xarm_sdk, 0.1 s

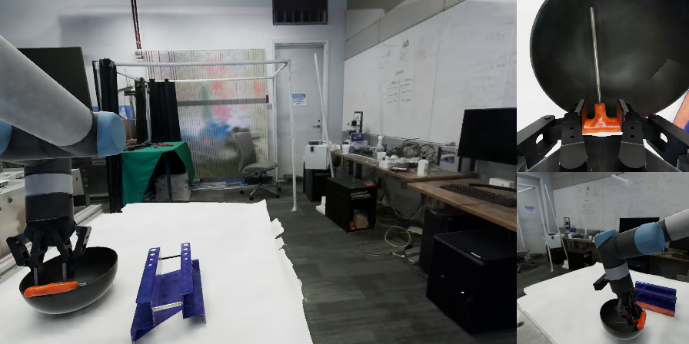R 525 215 83, -32 -12 -94, 35 -94 0, 36. Camera 110 -224 367, 97 7 -21, 6 -100 -4
arm.set_servo_cartesian([525.5, 214.9, 82.5, 179.9, 20.0, 20.3])
arm.set_gripper_position(360)

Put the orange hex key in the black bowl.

arm.set_servo_cartesian([532.2, 218.8, 111.0, 179.9, 20.0, 20.3])
arm.set_gripper_position(509)
